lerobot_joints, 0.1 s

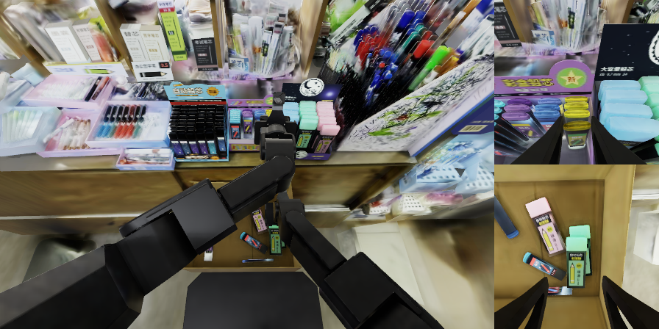R joints -5 2 33 -67 -17 -29 56, 434 -82 165, 19 1 -98, 0 -100 -1, 57. L joints 28 4 -59 70 23 54 -21, 641 -47 412, 92 -3 -39, -3 -100 -1, 29. Torso joints 0. Base. Camera 218 25 882, 50 0 -86, 0 -100 0
{"right_j1.pos": -4.5, "right_j2.pos": 1.7, "right_j3.pos": 33.0, "right_j4.pos": -66.9, "right_j5.pos": -16.6, "right_j6.pos": -29.3, "right_j7.pos": 55.6, "right_grip.pos": 57, "left_j1.pos": 28.0, "left_j2.pos": 4.0, "left_j3.pos": -59.1, "left_j4.pos": 70.1, "left_j5.pos": 22.9, "left_j6.pos": 54.1, "left_j7.pos": -21.4, "left_grip.pos": 29, "t1.pos": 0.0, "forward.pos": 0.0, "left.pos": 0.0, "turn_left.pos": 0.0}

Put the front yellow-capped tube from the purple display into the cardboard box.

{"right_j1.pos": -2.5, "right_j2.pos": 3.2, "right_j3.pos": 33.3, "right_j4.pos": -72.8, "right_j5.pos": -15.2, "right_j6.pos": -30.6, "right_j7.pos": 56.6, "right_grip.pos": 57, "left_j1.pos": 28.4, "left_j2.pos": 3.1, "left_j3.pos": -60.4, "left_j4.pos": 72.6, "left_j5.pos": 21.0, "left_j6.pos": 56.3, "left_j7.pos": -26.4, "left_grip.pos": 24, "t1.pos": 0.0, "forward.pos": -0.3, "left.pos": 0.0, "turn_left.pos": 0.0}
